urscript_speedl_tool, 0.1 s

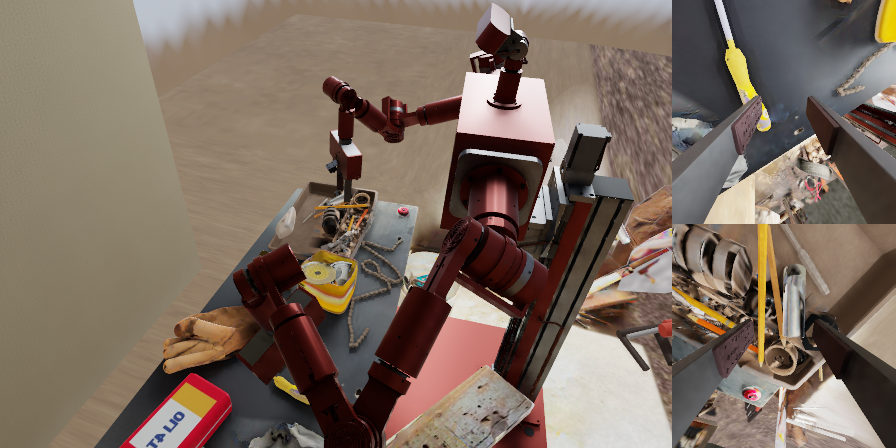R 19 798 1149, -2 100 -2, -30 1 95, 60. L -65 795 544, 25 95 19, 64 -31 70, 45. Camera 865, 0 63 78, 100 1 0

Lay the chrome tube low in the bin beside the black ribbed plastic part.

speedl(in_tool([0.000, 0.010, 0.009, 0.00, -0.04, 0.09]), a=5) # right
rq_move(93) # right
speedl(in_tool([-0.052, -0.077, 0.045, 0.01, 0.06, -0.44]), a=5) # left
rq_move(130) # left
